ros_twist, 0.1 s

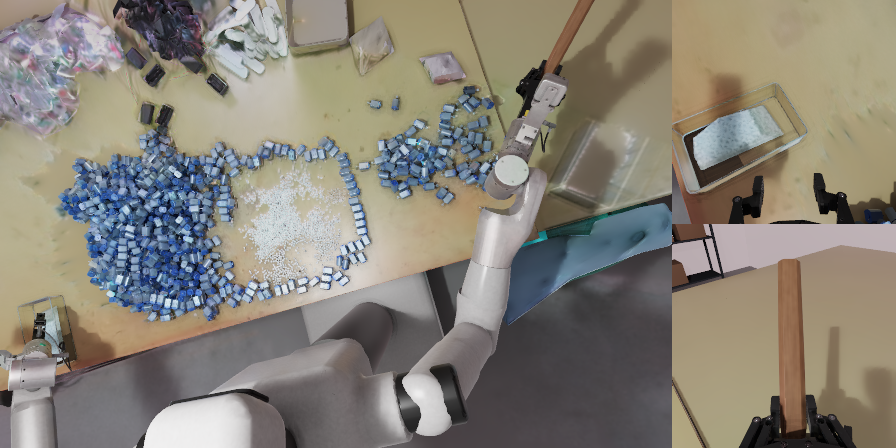R 477 -621 171, 73 -62 -28, -65 -76 -2, 24. L 287 711 161, 39 60 -70, 89 -45 10, 48. Camera 221 -302 1116, 10 19 -98, -28 -94 -21

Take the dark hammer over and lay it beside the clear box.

right_twist: {linear: {x: 0.009, y: 0.075, z: 0.039}, angular: {x: -0.31, y: -0.12, z: 0.39}}
right_gripper: {position: 0.000}
left_twist: {linear: {x: 0.077, y: -0.101, z: 0.033}, angular: {x: -0.06, y: -0.02, z: -0.38}}
left_gripper: {position: 0.050}
